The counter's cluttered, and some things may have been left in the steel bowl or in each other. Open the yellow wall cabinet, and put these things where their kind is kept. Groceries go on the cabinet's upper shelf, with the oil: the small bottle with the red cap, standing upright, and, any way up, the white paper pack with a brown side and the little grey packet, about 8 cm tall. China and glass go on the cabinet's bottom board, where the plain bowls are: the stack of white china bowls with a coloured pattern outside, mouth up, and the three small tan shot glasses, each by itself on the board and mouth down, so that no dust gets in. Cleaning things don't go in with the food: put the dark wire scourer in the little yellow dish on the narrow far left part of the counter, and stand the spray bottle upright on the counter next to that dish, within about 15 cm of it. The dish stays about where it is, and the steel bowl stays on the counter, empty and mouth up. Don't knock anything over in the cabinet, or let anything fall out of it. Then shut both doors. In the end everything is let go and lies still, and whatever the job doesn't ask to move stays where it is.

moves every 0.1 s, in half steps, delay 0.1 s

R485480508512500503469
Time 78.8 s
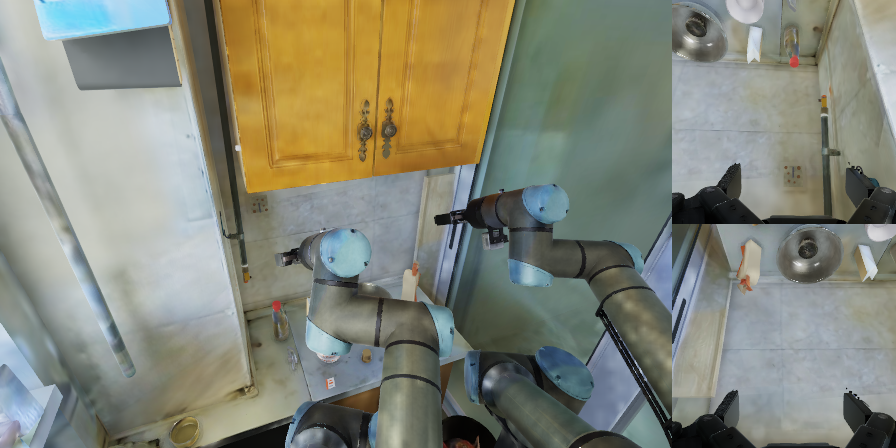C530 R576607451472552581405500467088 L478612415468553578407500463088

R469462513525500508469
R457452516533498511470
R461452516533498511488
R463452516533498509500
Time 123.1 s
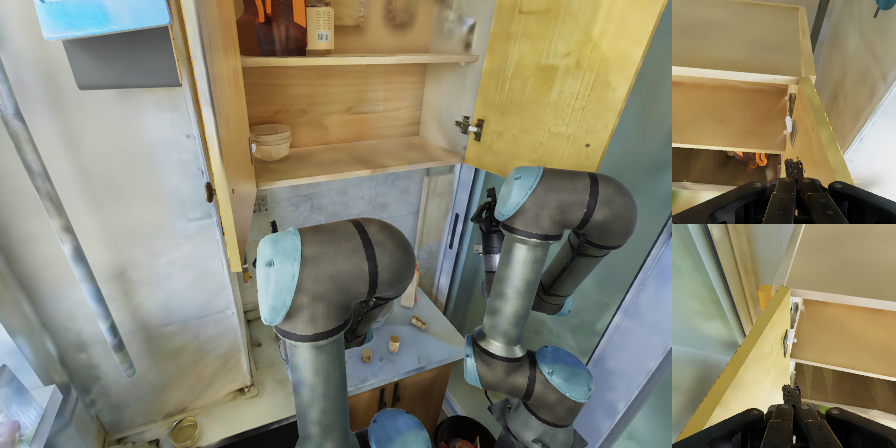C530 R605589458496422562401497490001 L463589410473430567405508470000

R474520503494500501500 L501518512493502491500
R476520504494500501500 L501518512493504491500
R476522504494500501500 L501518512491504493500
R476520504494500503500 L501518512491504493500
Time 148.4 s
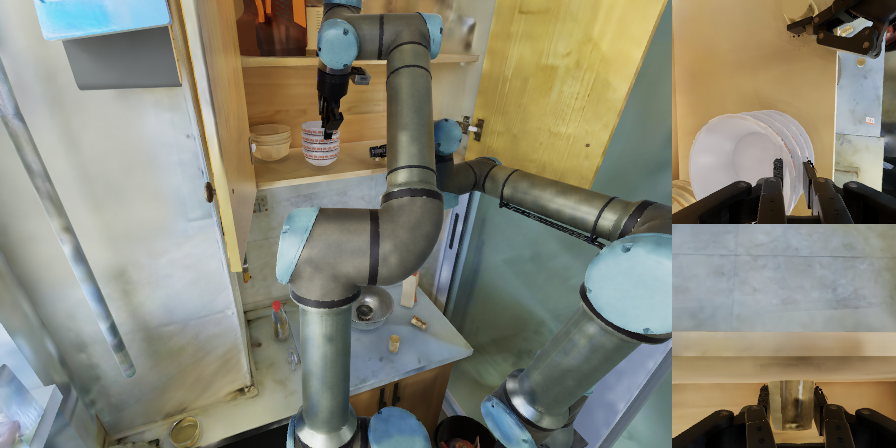C530 R529572490467537587406500465038 L492555469487593533531535412019

R498506502 L500504502
R498506502 L498504500
R500506500 L498504500
R500506500 L498504500
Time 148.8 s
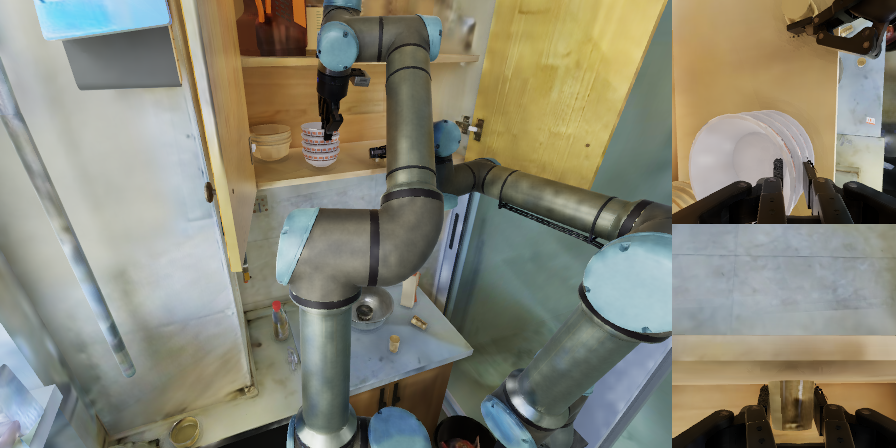C530 R529573490467537587406500465038 L492555470487593533531535412019

R500506500 L500506502
R500506500 L500506502
R500508502 L498506502
R500506502
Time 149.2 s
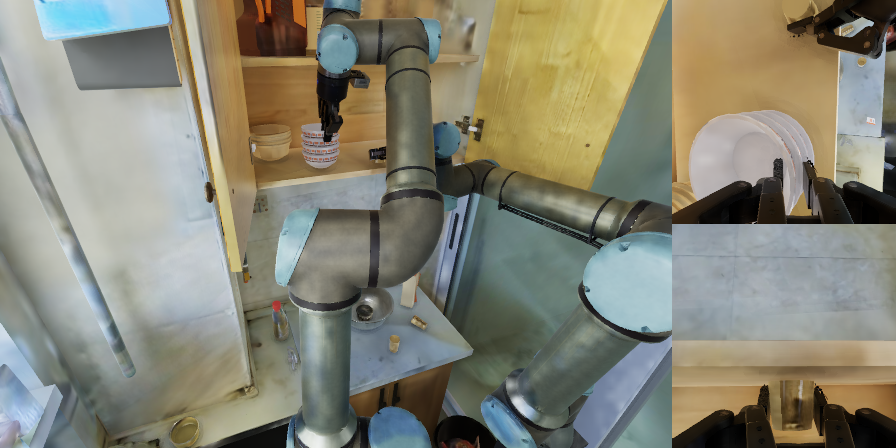C530 R529574491467537587406500465038 L492557470487593533531535412019

R500502500
hold
hold
hold
R500500500498500500522 L500500500500498500522
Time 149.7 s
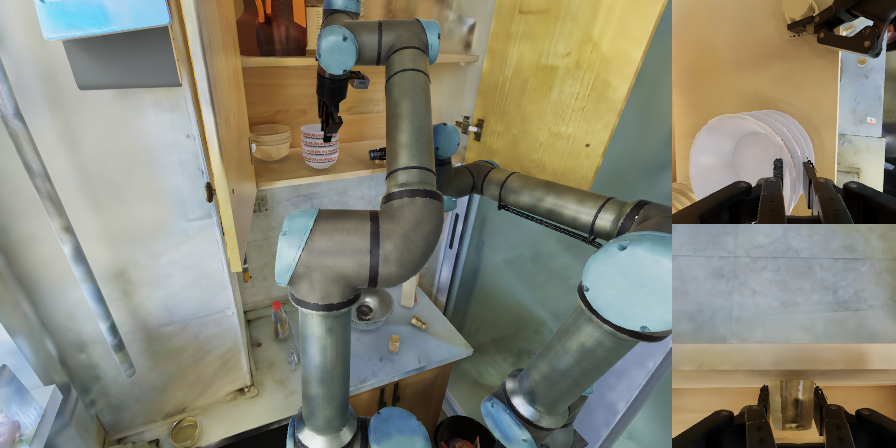C530 R529574491467537587406500465038 L492557470487593533531535412019

R500500500498500500522 L500500500500498500522
R500498500500500500522 L500500500500498500522
R500498500500500500514 L502500500500500500513
hold
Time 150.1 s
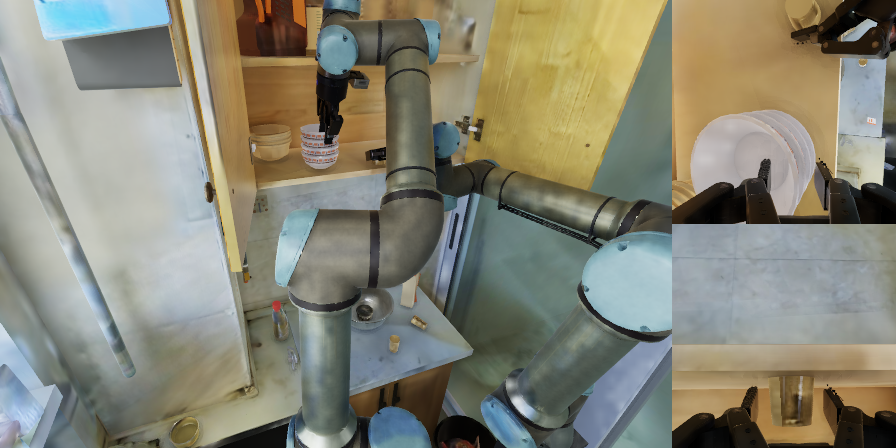C530 R529575491467538587406500465059 L491557470487593533531536412041

hold
hold
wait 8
R505496489 L502490496504500502500
R508490479 L503478494508500503500
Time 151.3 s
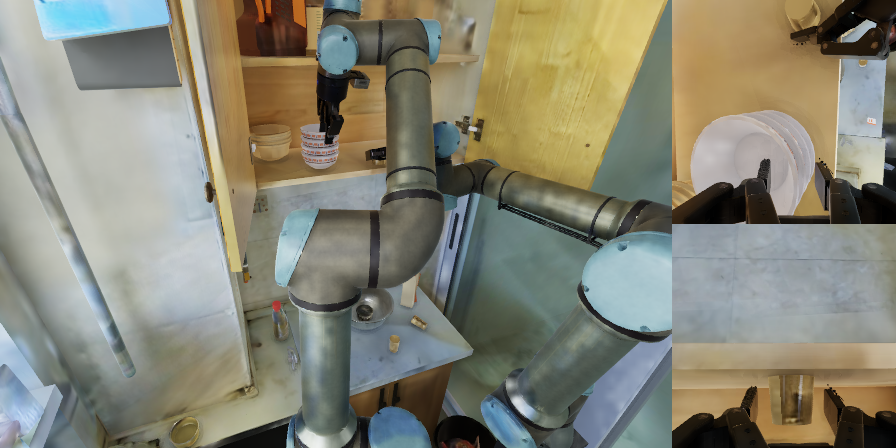C530 R529574491467538587406500465059 L492557470487593533531536412041

R511486471 L503468490513500505500
R509486473 L503466490512500503500
R509488473 L503466488512500503500
R506492479 L503474492508500503500
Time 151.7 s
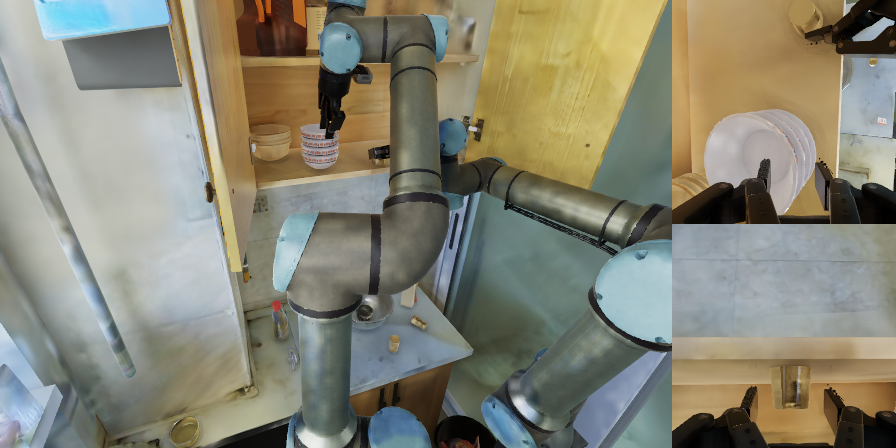C530 R531572486467538587406500465059 L492552468485591540530542415041

R506494477 L503480486510498501500
R507496473 L502484480512496499500
R509494467498500500500 L503480472516494496500
R507496471 L503482474516496496500
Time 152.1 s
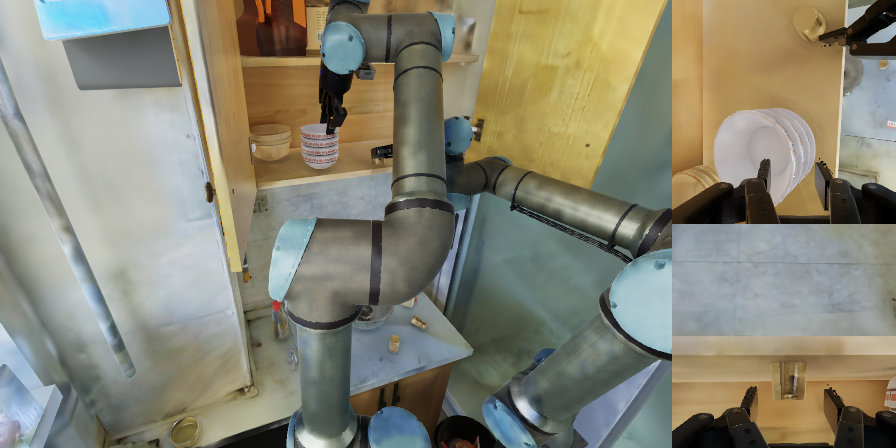C530 R532570482467538587406500465059 L493548466484588545532548418041

R506500475496502498500 L501492474514496495500
R504506476496502498500 L499502472512494495500
R504508476494502499500 L499508468509494493500
R504508476496500498500 L499508468509494493500
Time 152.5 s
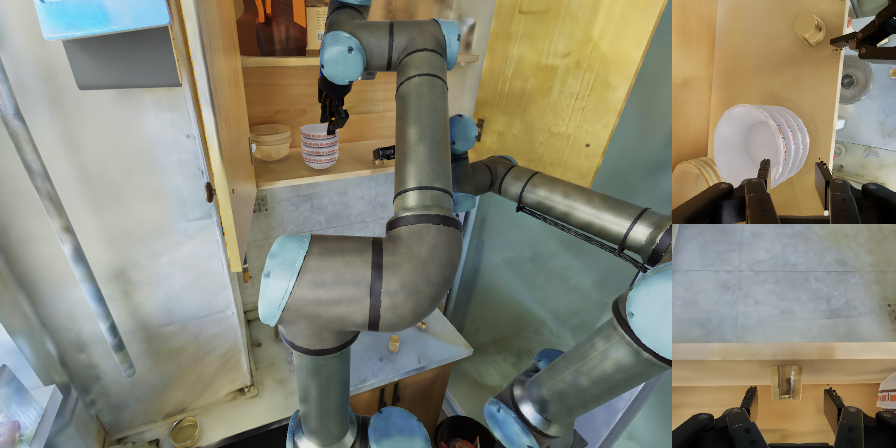C530 R533570477468540586406500466059 L493548461485584552536553423041

R502508480 L499508474510496495500
R500510482496500498500 L498514478508494495500
R498514484 L496520482508494495500
R498516484494500499500 L496524482505494493500
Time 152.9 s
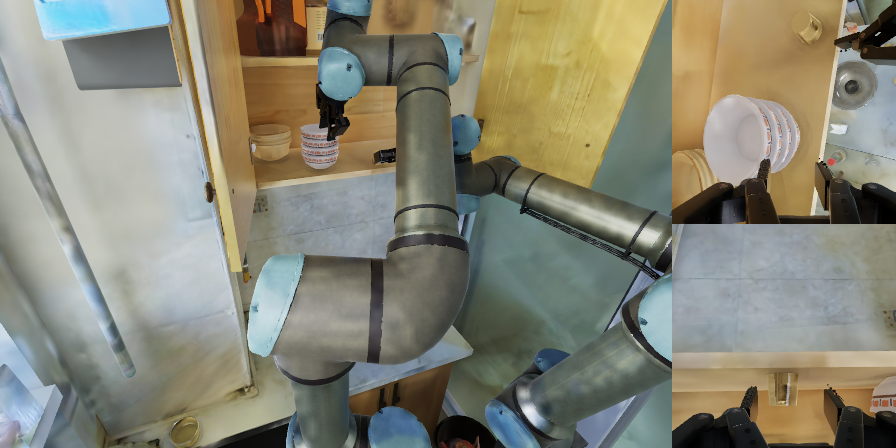C530 R533572474469543585406499466059 L493550456486582555540556427041

R498516484 L496524482506496495500
R500516484494500497500 L496524482506496495500
R500516482 L496526484508496495500
R499514486 L497522486505496493500
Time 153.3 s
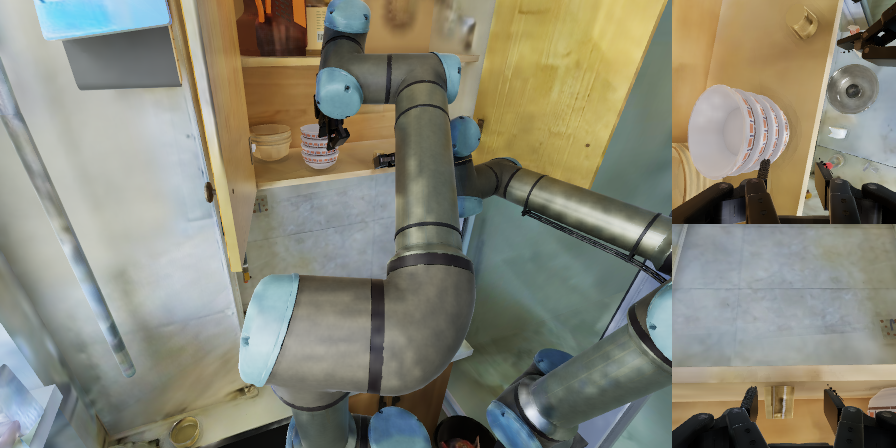C530 R533575471469546583406500466059 L493556453487581558544557430041

R497516488496500498500 L497522488504496496500
R495520492 L495524490504496496500
R495522492494502499500 L495528490506496495500
R495522492 L495528490506496495500
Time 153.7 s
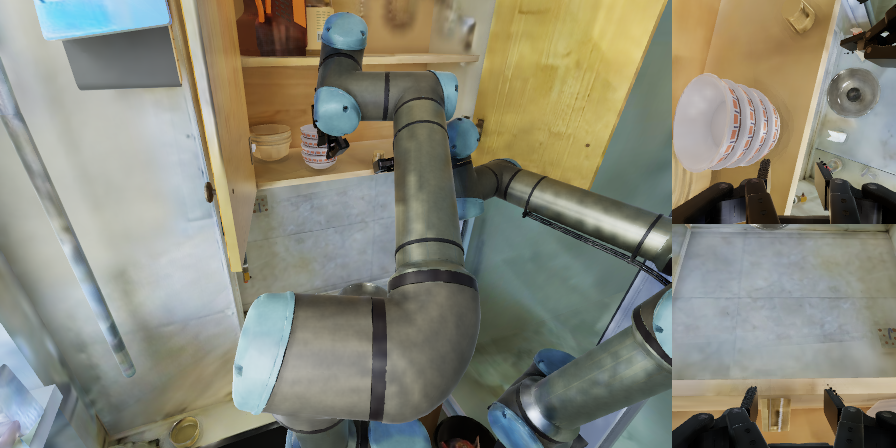C530 R533578469470548582406500466059 L492561451488580559547557433041

R495524492496500498500 L495528488506496495500
R493524495496500498500 L495528490504496496500
R493522495496500498500 L495528490504496496500
R493524493496500498500 L497526490504496496500
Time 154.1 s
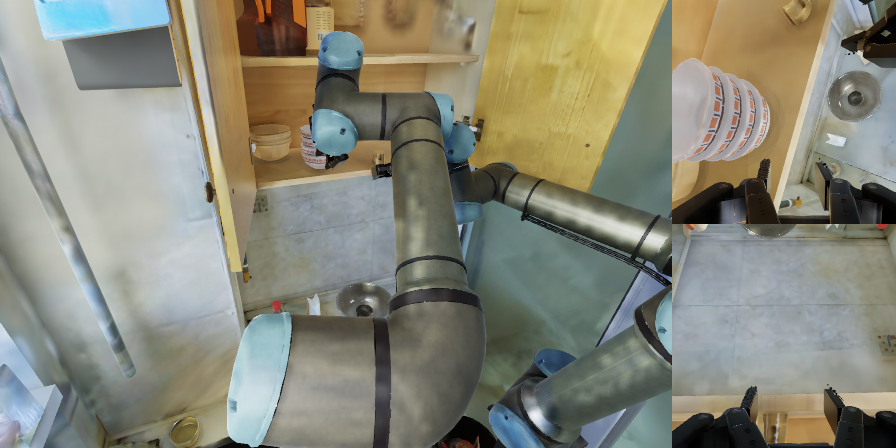C530 R532582468471550581406499466059 L491566450489578561551557436041

R494524497496500498500 L495528490506496495524
R494524499494500499500 L495528492506496495524
R492526501494500497500 L495528492504496496523
R492526499 L495528492504496496509
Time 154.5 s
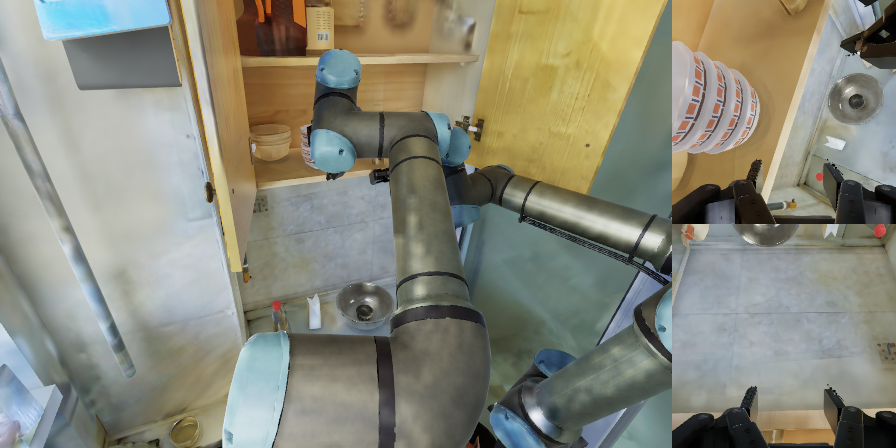C530 R531585467471553580406499467059 L491572448489577563554558438060

R490526501496500498500 L495528492504496496500
R492526501 L495530494506496495500
R490526501496500498500 L495528494506496495500
R490526501496500498500 L495528492504496496500
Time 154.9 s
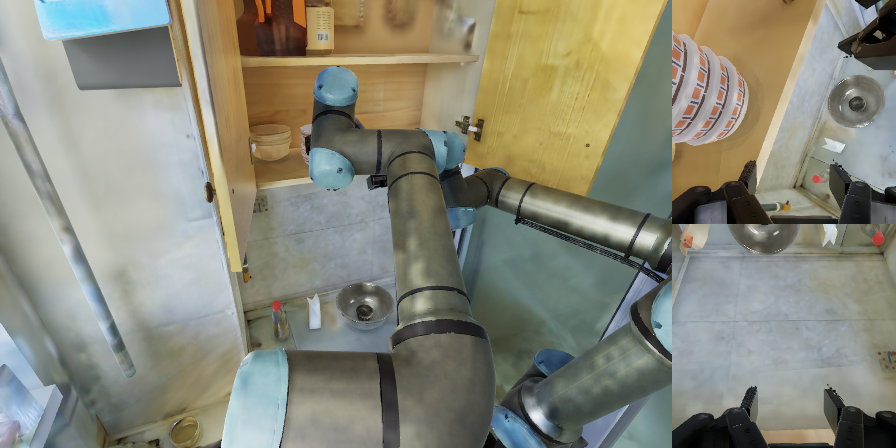C530 R529590467472555578406499467059 L490578447490576564557557441065

R490526503494500497519 L495528492504496496500
R492524503494500499519 L495530494504496496500
R490524501496500498517 L494530497506496495500
R490524503496500498500 L494528497504496496500
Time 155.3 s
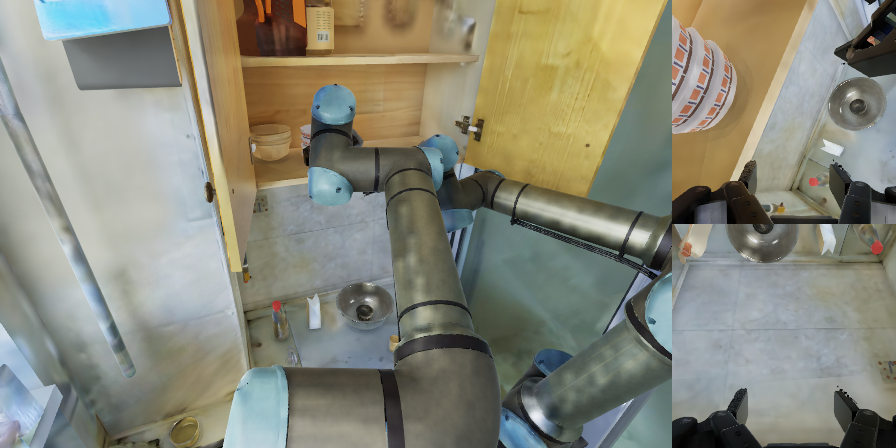C530 R528594468472558576406499467077 L489584446490575566560557444065

R490528503 L496528496504496496500
R490526503496500498500 L496528496504496496500
R490526503496500498500 L496530496504496496500
R490526503 L494530497504496496500
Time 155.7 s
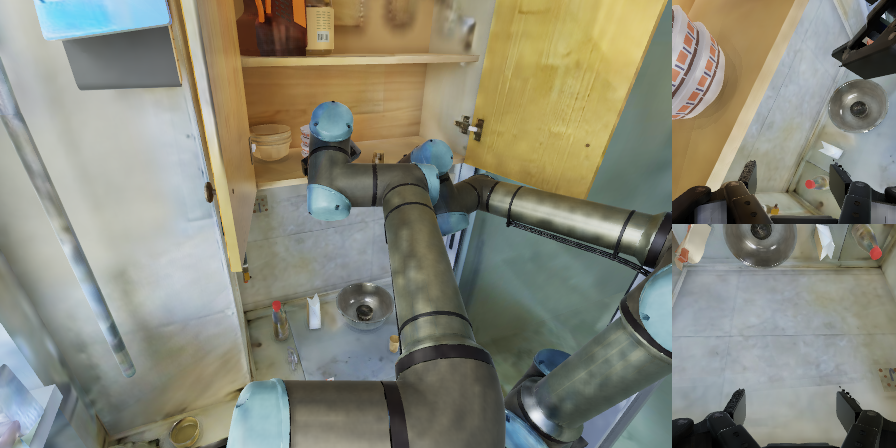C530 R526598468473560575406499467078 L488589446491574567563557446065

R490524503496500498500 L494530497504496496500
R488524503496500498500 L494528499506496495500
R488526505494500499500 L494528499504496496500
R488524505 L494530501504496496500
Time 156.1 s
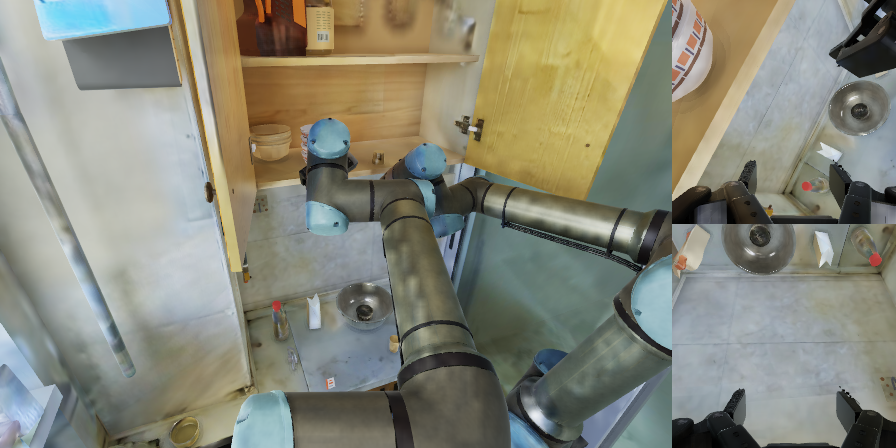C530 R524603469474562574406499467078 L487595446491573568565556449065

R490524505496500498500 L494530501504496496500
R490524505496500496500 L494530501504496496500
R490526505 L494528499504496496500
R490524505496500498500 L494528499504496498500
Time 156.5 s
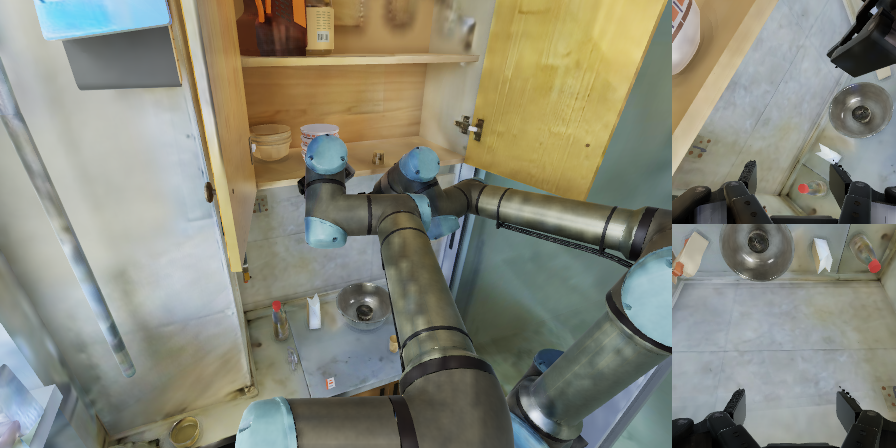C530 R522607470474565572406499467078 L486601446491572569568555452065

R490524505 L494528501504496498500
R488526503496500498500 L494530501504496498500
R488526505496500498500 L494530503504496496500
R490526505496500496500 L494530501504496496500
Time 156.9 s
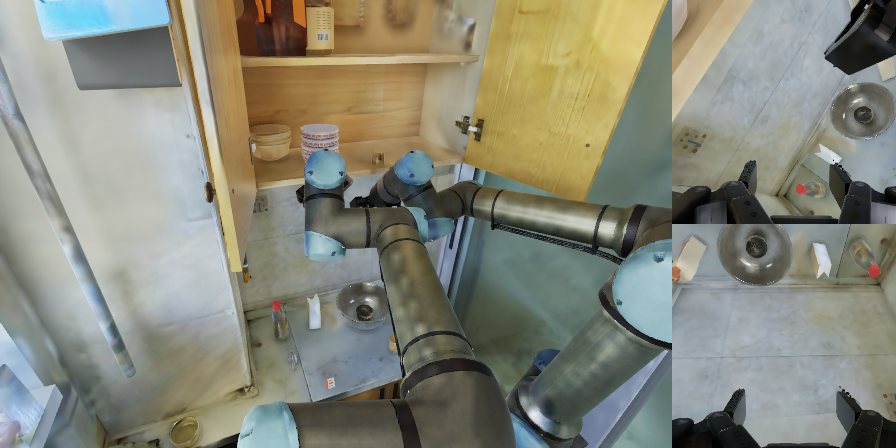C530 R521611471475566570406499467078 L485607446491570570570555455065

R490524505496500498500 L494528503504496496500
R488524505496500498500 L494530501504498496500
R488522505 L494530503504498496500
R488522505496500498500 L494530501504496496500
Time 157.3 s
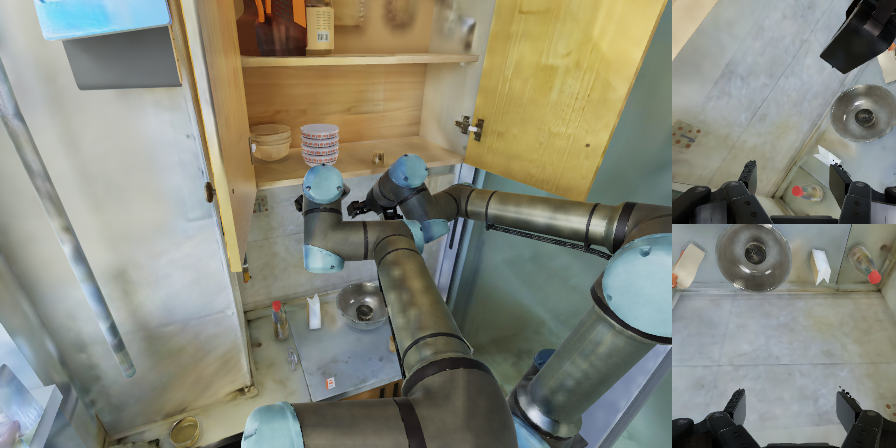C530 R519615472476569569406499467078 L485613446491569572573554457065

R490522505 L494532503504496498500
R488526505494500499500 L494532503504496498500
R488524505 L494530503504496498500
R488526505496500496500 L494530503504496496500
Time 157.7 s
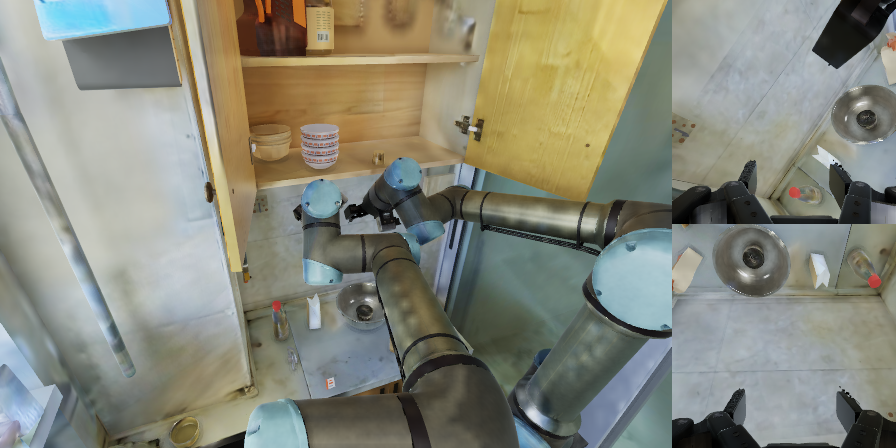C530 R517619473476570567405499467078 L484619447491568573575553460065

R490524505496500496500 L494530503504496496500
R490524505 L494532503
R488522505 L494530503502496496500
R488524505496500498500 L494530503504496496500
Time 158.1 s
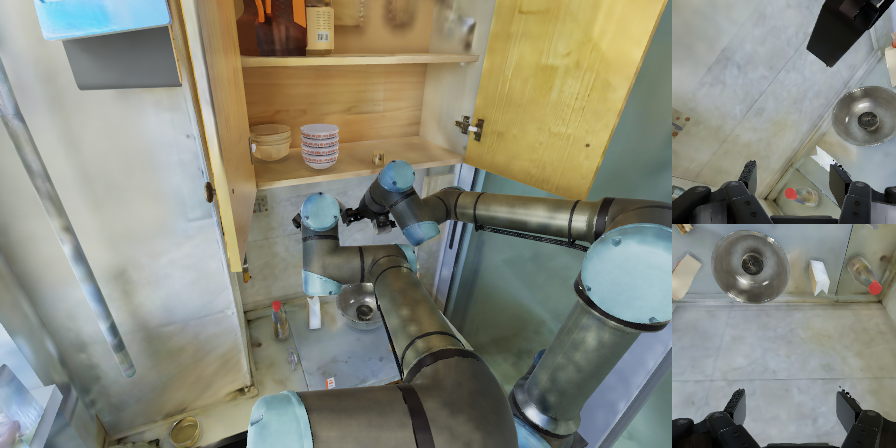C530 R515623474477572565405500467078 L483624447491567574577552463065

R488526503 L494530503504496496500
R490524505496500498500 L496532502504496498500
R490524505496500498500 L496532502
R490526505 L496530504504496498500
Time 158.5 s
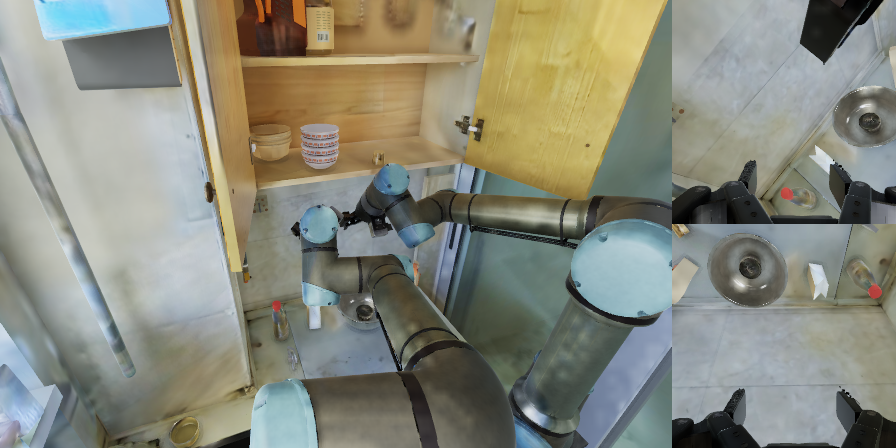C530 R513627475478574564405500467078 L482630448490566575579551465065

R488524505496500498500 L496530504504496498500
R488524505 L496530502504496496500
R488524505496500498500 L496532502502496498500
R490524505 L498530504502496498500
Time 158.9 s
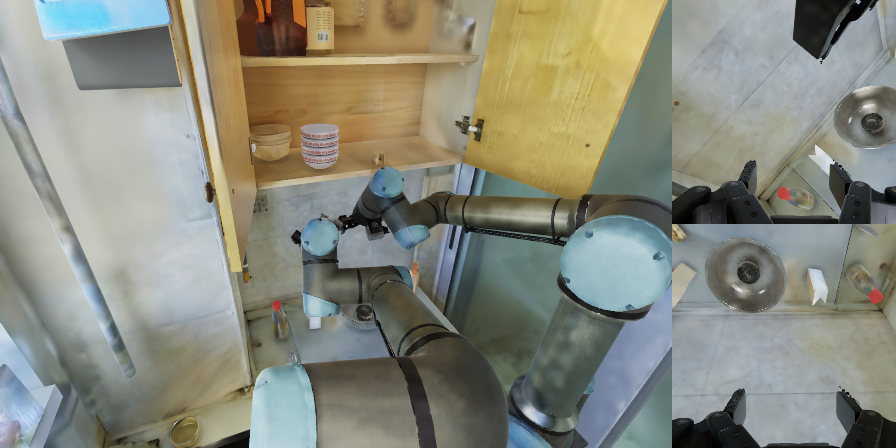C530 R512631476478576562405500468078 L481636448490564576580550468065

R488524505494500499500 L498530504502496498500
R488524505 L498530504504496498500
R488526505496500498500 L498532502504496498500
R490524505496500498500 L498532502504496498500
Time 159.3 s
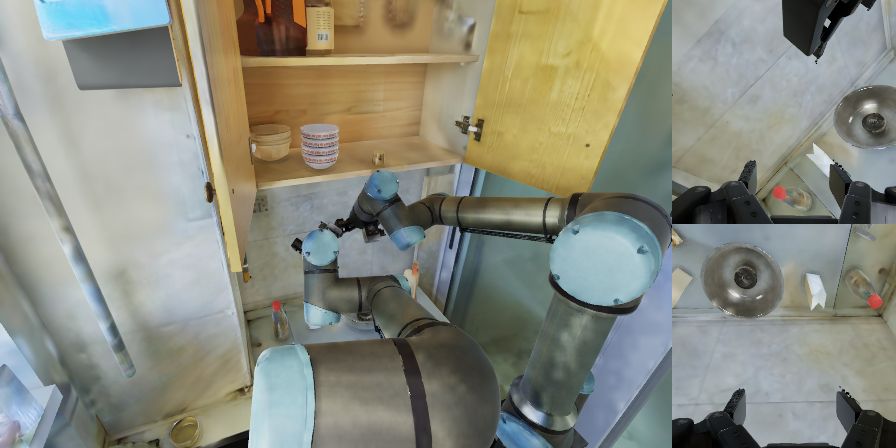C530 R510635477479577560405499468078 L481642449489563577582549471065

R490526505 L500530502502496496500
R490524505496500498500 L500530504502496498500
R491524507496500498500 L498530504502496498500
R490524505 L498532504504496498500
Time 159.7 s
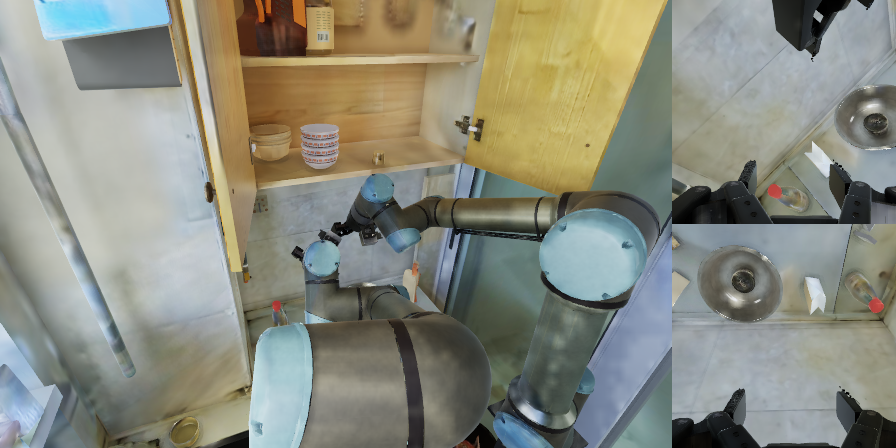C530 R508639478480579558405499468078 L481648449488563577584548474065

R488524505496500498500 L498532502504496498500
R488526505 L498532500504496498500
R488526505496500496500 L498530500
R488526505 L498530500502496496500
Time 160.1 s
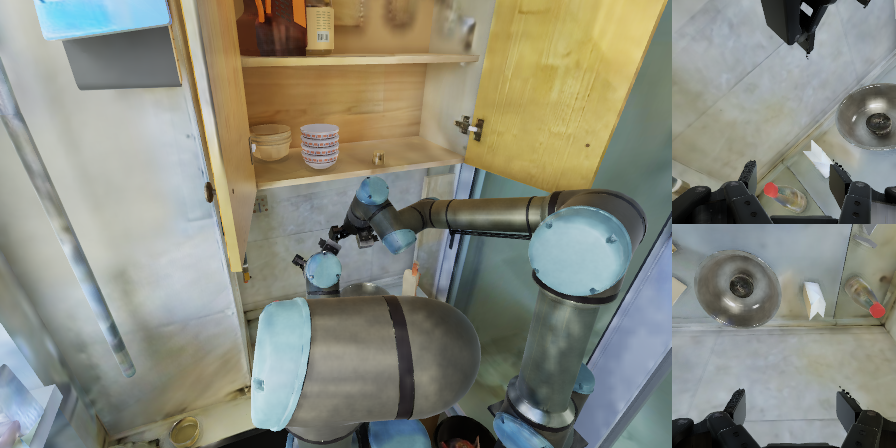C530 R506644479481581556405499468078 L481654450487561578585548477065

R488526505494500497500 L498530500
R488526505 L496532500504496496500
R488526505494500499500 L496532500504496498500
R492520505 L498524498
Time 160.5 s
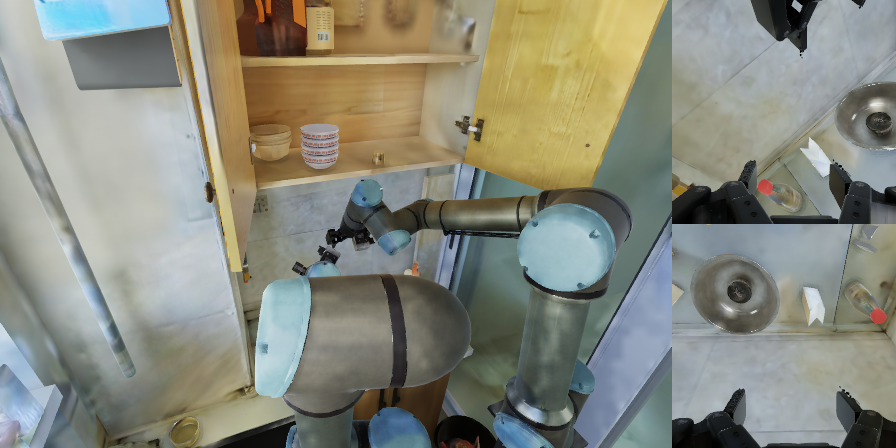C530 R504648480482582554405500468078 L480660450487560579586546479065

R490522505 L498522498502496498500
R491524507496500498500 L498524498
R487530507 L496532498504496498500
R486530505494500497500 L496530498
